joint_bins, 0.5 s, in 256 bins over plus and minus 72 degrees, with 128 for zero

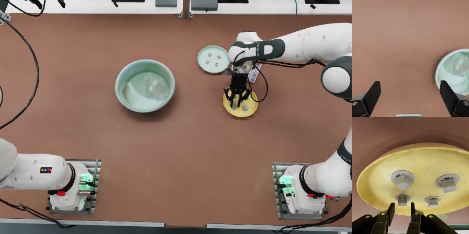R joints 12 39 15 -107 10 106 22, 369 -258 28, -68 2 -73, -3 -100 0, 34. L joints 2 8 0 -88 -3 97 0, 612 523 417, 3 -5 -100, 1 -100 5, 89. Camera -55 37 1038, 33 1 -94, 1 -100 -1

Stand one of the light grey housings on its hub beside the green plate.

128 128 128 128 128 128 128 97 128 128 128 128 128 128 128 255
